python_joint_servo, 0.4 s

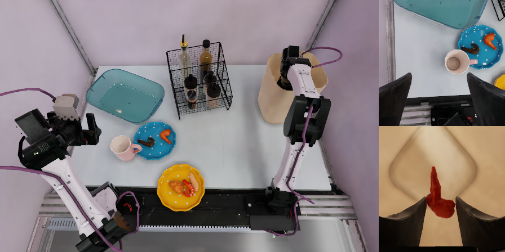R joints -8 121 107 -56 19 26, 452 -410 114, 30 -35 -88, -64 -77 9, 44. L joints 38 47 72 -70 33 28, 186 354 290, 81 -7 -58, -8 -100 1, 86. Camera -198 -23 943, 52 4 -86, 1 -100 -4
right.servo_j([-0.143, 2.106, 1.874, -0.971, 0.326, 0.448])
right.gripper.move(0.044)
left.servo_j([0.661, 0.822, 1.253, -1.224, 0.570, 0.482])
left.gripper.move(0.086)

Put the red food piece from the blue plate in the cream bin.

right.servo_j([-0.153, 2.175, 1.819, -0.928, 0.290, 0.488])
right.gripper.move(0.000)
